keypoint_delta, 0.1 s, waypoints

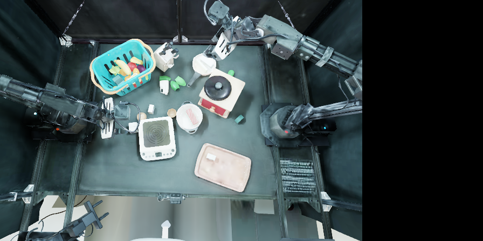R 95 609 450, -53 78 34, -54 0 -84, 62. L -237 779 207, 44 90 1, -7 2 100, 58. Camera 876, -1 96 27, 100 1 0

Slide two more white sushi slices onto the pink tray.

R501501500500498504496497496 L499511502490505508489508499
